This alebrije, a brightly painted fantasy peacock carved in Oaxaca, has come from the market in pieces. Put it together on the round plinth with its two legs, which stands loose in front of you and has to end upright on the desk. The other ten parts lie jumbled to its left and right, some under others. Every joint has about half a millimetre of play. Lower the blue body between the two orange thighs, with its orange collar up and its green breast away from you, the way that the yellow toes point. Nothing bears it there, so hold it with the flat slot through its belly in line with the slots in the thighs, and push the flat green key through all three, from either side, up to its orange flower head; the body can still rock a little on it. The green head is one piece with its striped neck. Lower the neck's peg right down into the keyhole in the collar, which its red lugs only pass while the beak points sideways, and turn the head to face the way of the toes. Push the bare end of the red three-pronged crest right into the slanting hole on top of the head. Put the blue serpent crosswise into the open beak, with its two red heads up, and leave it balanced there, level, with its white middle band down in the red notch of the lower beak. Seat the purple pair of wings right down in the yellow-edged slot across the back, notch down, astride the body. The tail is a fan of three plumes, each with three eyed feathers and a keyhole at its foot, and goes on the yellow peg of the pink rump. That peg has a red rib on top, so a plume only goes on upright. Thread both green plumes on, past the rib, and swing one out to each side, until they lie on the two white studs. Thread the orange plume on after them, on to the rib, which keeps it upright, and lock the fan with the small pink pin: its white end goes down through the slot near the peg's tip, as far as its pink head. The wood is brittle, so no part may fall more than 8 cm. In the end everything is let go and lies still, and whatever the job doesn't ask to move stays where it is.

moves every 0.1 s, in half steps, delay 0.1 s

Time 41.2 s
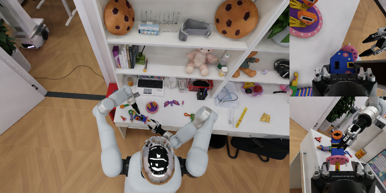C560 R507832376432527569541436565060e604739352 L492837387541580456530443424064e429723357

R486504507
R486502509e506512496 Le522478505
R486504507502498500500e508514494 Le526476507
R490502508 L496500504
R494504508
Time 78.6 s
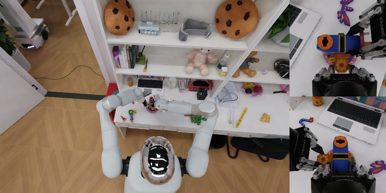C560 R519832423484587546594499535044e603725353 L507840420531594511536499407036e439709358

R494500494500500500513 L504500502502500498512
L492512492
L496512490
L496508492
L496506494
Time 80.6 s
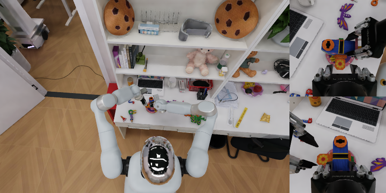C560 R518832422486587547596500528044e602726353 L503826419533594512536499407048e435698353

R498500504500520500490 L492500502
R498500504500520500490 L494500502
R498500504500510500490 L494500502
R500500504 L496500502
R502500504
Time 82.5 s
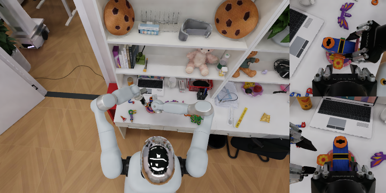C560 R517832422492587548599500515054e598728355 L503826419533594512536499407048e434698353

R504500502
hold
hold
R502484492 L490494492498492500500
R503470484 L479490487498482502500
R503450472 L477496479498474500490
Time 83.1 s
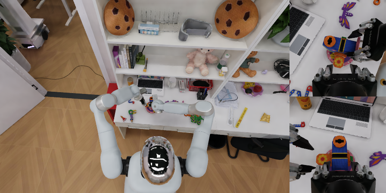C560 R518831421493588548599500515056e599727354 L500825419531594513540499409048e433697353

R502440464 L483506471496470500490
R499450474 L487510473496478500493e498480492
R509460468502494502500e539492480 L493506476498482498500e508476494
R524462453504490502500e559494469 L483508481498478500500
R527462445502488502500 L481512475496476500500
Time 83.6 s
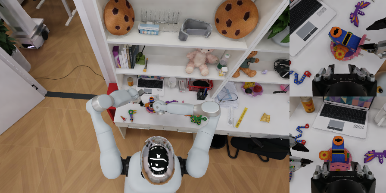C560 R520819414492587549599500517056e607721350 L496826415527594519561499421039e430693350

R529464443504486502500 L483512475496476500500
R535468444506484504500 L485510477498476500500e508482494
R537476440502484502500 L487508477498476500500e514478495
R539474442502484502500 L483510477498478502500
R537472442506484504500e573506429 L483512477498476502500
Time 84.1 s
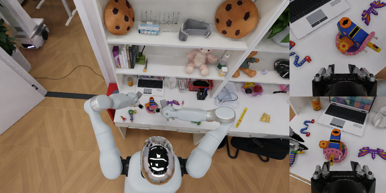C560 R529810400484585551596500530056e624717338 L490828411521595523578498437039e429690348

R541476440504484502500e572512423 L483512479496476500500
R535478438502484502500 L483512477496474500500
R537472444506484504500 L481512479498470500500
R532480450504486504500 L487510477498478500500
R530484455502490502500 L483510477498474500500
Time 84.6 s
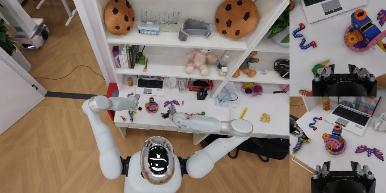C560 R540804387475581552590500544056e640719318 L485831407514596526591498458039e427690347

R530480455502488502500 L477512475498466500500
R517488471502492502500 L477516469496464500500
R506496490 L477518469496464500500e450540496
R498500496e498484502 L477518469498464500500e436556495
Re496480504 L480520467496462498500
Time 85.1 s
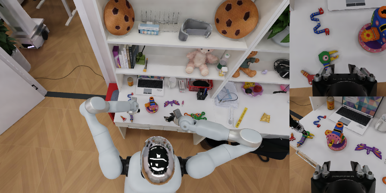C560 R545801380471580552587500549056e647720306 L476835402503596528599500489039e420695346

L482518467496462498500
L477520471498462500500e450560492
L479524471496468500500e442578491
L489522474496474498500
Re494478504 L493514484500478498500
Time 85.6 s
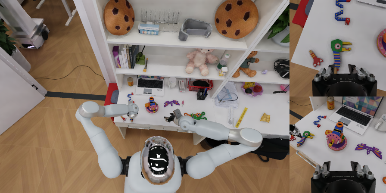C560 R545801380471580552587500549056e647718306 L469840396493597525597501522039e409708345

Re494476506 L495510488500486498500e474542491
L498514490498494498500e474546491
L502516496
L502516498498496500500
L500514500e484544493
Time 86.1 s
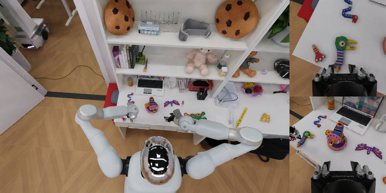C560 R544801380471580552587500549056e646715306 L467843394492597524595501531039e404717343

L500514498500496498500e475554487
Re494478504 L498516494500494498500
Re494480504 L502506500
Le496514496
Le494512496
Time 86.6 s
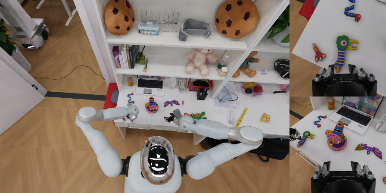C560 R544801380471580552587500549056e645713307 L467845394491597524594501533039e402724343

hold
hold
hold
hold
hold
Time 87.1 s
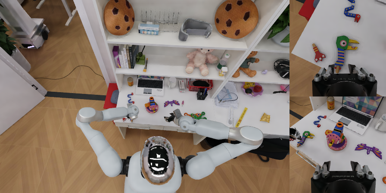C560 R544801380471580552587500549056e645713307 L467846394491597524594501534039e402725342

hold
L496516510
L493530520
L489536523e496548496
L491530520e490554490
L493524514
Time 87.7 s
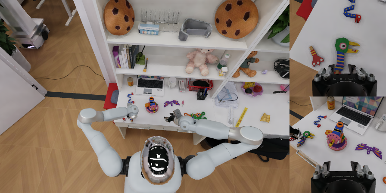C560 R544801380471580552587500549056e645712307 L466851397491597524594500533039e402731342

L497516514
L498516508
L498516504e494532490
L498516504e491538488
L498516502
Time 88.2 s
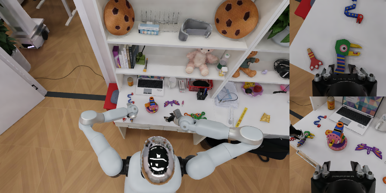C560 R544801380471580552587500549056e645712307 L465856400491597524594500534039e402737341

L498512506
L500508504
L500504502e496514494
Le496514494
L498502500500500498461
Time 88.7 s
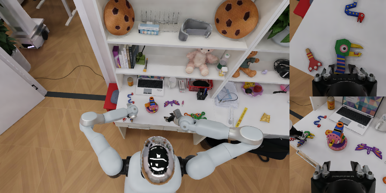C560 R544801380471580552587500549056e645712307 L465858400491597524594500534039e401741341

L498500502500500500461
L498500500500500500473
L500500500500500500480
L500500500500500500480
L502500500500500500480
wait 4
L504484500500504500490
L506468500
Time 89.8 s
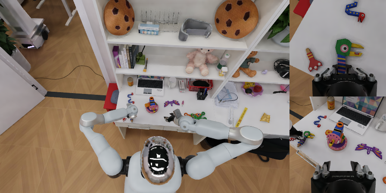C560 R544801380471580552587500549056e645712307 L465858400491597523594500533021e401742340

L526458501500518500490
L544462496500532500490e498498498
L552470494500538498490e500506500
L552478490500536498490
L550478492500536500490
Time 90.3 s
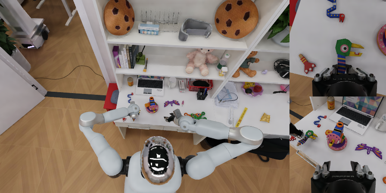C560 R544801380471580552587500549056e645712307 L474850399497597525599500511021e401740340

L554478492500538500490
L550482494500536500490
L548488492500536500490
L550490494500536498490
L548494492500536500490
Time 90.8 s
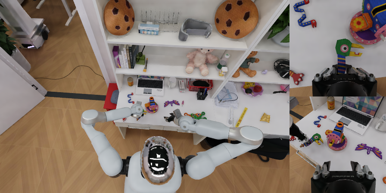C560 R544801380471580552587500549056e645712307 L487845397506597524597500477021e405737344

L546498494500536500490
L548502494500536500490
L544506496500534500490e537468526
L546508494500534500490e541460530
L540510500500536502490
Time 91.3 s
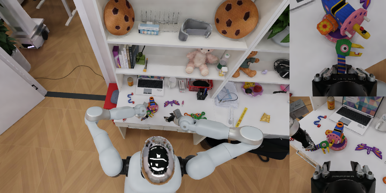C560 R544801380471580552587500549056e645712307 L501846394514597521584499446021e412734349

L542516496500536502490
L542520496500534502490
L542520494500534502490e559462527
L520510503500518502490
L512512503500514500490
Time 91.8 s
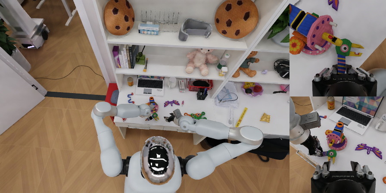C560 R544801380471580552587500549056e645712307 L513850392520597516563500422021e424728355

L518518501500518500490e541474514
L520520495498516502490e553466516
L514510503502514502490
L502506506502506500490
L500508502500502500490e530474507
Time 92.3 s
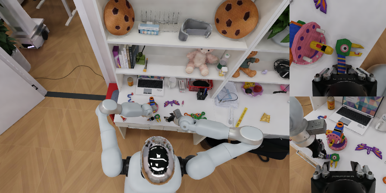C560 R544801380471580552587500549056e645712307 L518853392522597513552500414021e433723358

L500512500e538468508
L498512504500504502490
L496514502
L500514504
L500512500e524486503
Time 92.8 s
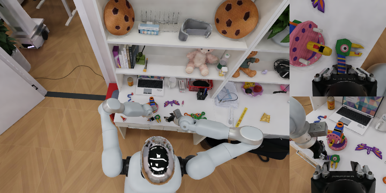C560 R544801380471580552587500549056e645712307 L519856392522597512550500413021e438720359

L500506500e522482503
L496498504
L496498502
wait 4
L500500500500502500518
L500500500500502500518
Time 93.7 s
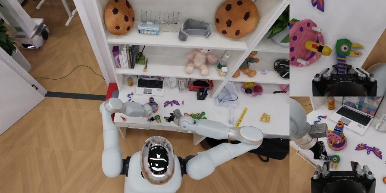C560 R544801380471580552587500549056e645712307 L519857391522597512550500413022e441719360

L500500502502500500515
L500500502500500500505
hold
hold
hold
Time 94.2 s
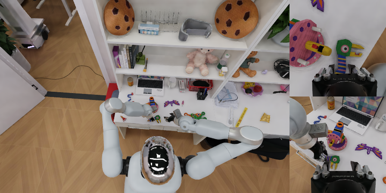C560 R544801380471580552587500549056e645713307 L519857392522597512550500413038e441718359

R494514506500484502483 L496484498
R489530513500468504483 L492468496
R501540520498470502487 L486448503498498494500
R501538520498472502500 L480436507495498488500
R503526514500482500500 L482454509498498490500e477454485
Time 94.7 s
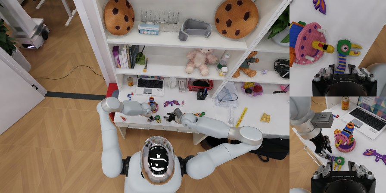C560 R541806382458579544574502567040e645714307 L516850392525596511550497413038e436714358

R503526514500482500500e489486519 L475464513495498484500e471462483
R493528512500472502500e485484527 L461462514489498476500
R503526518502480500500 L451466526491494480500
R501528518500480502500 L457466528493494480500
R493532512500472502500 L455460526491496474500e447496476
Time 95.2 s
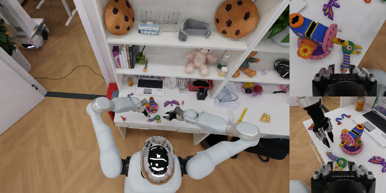C560 R539812385448578535558503582039e643712312 L509839395541591505550482415038e424707352

R501528516500480500500 L457470530493494480500e463496482
R501528516500478500500 L457472530493494480500
R497530516500472502500 L455462526489496472500
R501528516500480500500 L451474530493494480500
R501528516502480500500 L455474530493494480500
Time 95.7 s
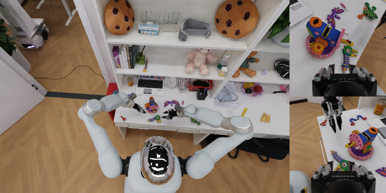C560 R537819388439577521536503593039e638713321 L498829401559580499547464419038e413708347

R493530514500472502500 L457464524489496474500
R499528516500480502500 L453476530493494482500
R499528520502480502500 L455474530493494480500
R495532516500472502500 L453464528491496472500
R497526518500478500500 L453474532493494480500e480538491
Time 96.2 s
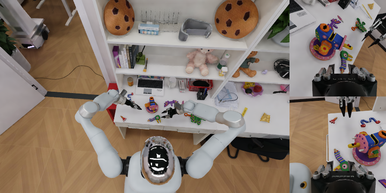C560 R535825390434575507514504599039e631716331 L489821406575566494540448425038e407714345

R497528520502476500500e472532535 L459476530495494484500e486538495
R493534518502468502500e460542544 L463466526493494478500
R489540525502466504500 L469482521495494486500
R491542526502464502500 L487498515
R493544526502466502500 L502496504
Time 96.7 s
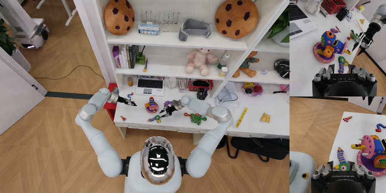C560 R532833393433573487484503599039e619724342 L479815411584554494535438429038e404722344

R491544526502466502500
R493544522502470502500
R491536522502476502500
R495530518502482500500
R495522514502490500500e468542507
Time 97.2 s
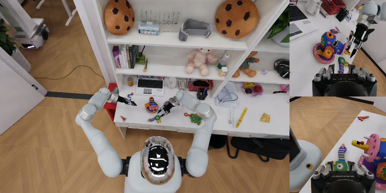C560 R529843397438572469456501590039e603737352 L480814412584554494534438429038e404722344

R496518508500494500500e484534501
R494514504
R494514502500498502500
R496514500
R496516500500498500500
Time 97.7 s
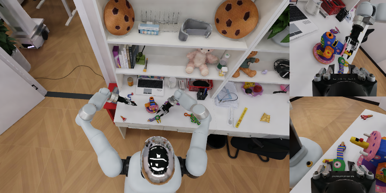C560 R528847398439571466452501587039e597743354 L480814412584554494534438429038e404722344

R494514500
R496508500
hold
hold
hold
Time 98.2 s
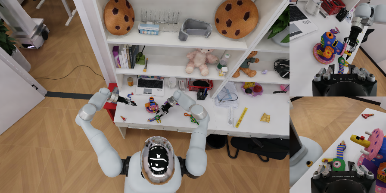C560 R527849398439571465451501587039e595745354 L480814412584554494534438429038e404722344

R486508493
R471516483
R467520474
R473518475
R479514483500500500500e508512494
R483512487e508514494
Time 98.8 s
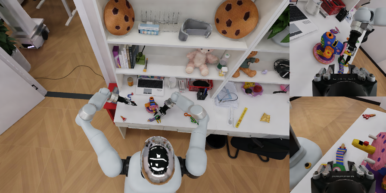C560 R521852395440572466451500587039e595746354 L480814412584554494534438429038e404722344

R486508491
R492510492
R492510492
R490512492
R490512492
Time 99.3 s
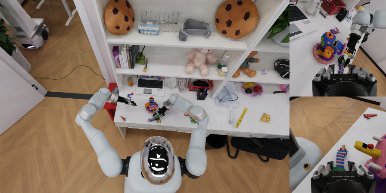C560 R518855393439571466451500587039e595749353 L480814412584554494534438429038e404722344

R494510494
R498506498e506512496
Re508510496
R500498500500502502461
R504500502500502500461
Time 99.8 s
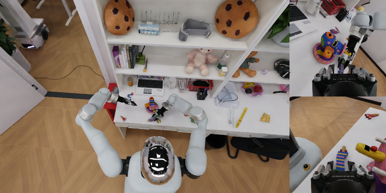C560 R516856392439571466451500587033e595751353 L480814412584554494534438429038e404722344

R504500500500502500473
R502500500500500500480
R502500500500500500479
R500500502500500500479
hold
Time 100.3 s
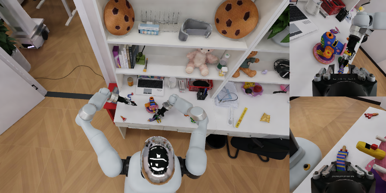C560 R517856392439571466451500587021e595750353 L480814412584554494534438429038e404722344

hold
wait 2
R498482498
R500464498
R518442503508496496490
R534428502514492493490
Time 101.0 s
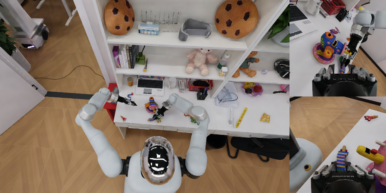C560 R517852391440572466451500587021e598746352 L480814412584554494534438429038e404722344

R552420502520486489490
R566428499525480485490e565424475
R570430499527480487490e565430467
R564432497526480489490
R570436497525480485490
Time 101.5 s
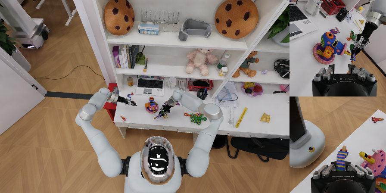C560 R533834392454585475438489577021e612728347 L480814412584554494534438429038e404722344

R568438497527480485490
R570438497527480485490
R568438495525482487490e557460443
R568438497527482487490e557470439
R564438497527480487490
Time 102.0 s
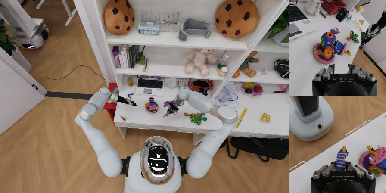C560 R552819392471595490422482561021e625713336 L480814412584553494534438429038e404722344

R550442500525480487490
R542448506525480485490
R525458513527480485490
R507464520527480485490e513492481
R483476527525480487490
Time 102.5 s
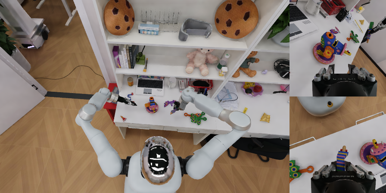C560 R563807395485598511410482540021e632706326 L480814412584553494534438429038e404722344

R464482536525480487490
R450490538523480487490
R440494541521482487490
R451500532518488491490
R451502530516486491490
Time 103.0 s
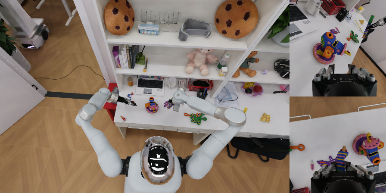C560 R553803405494595531403487522021e626705332 L480814412584553494534438429038e404722344

R448502536518486489490
R448500534516486491490
R450500534518486489490e462512536
R448500542520486489490e456514538
R447504532516488491490
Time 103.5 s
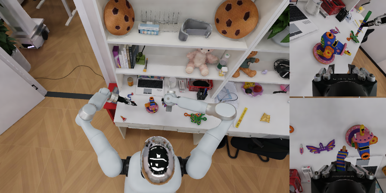C560 R541803415498589546400494507021e616705341 L480814412584553494534438429038e404722344

R452500536518488489490
R448502540519486487490
R452504534516488491490
R454506536516488491490
R452504542518486489490
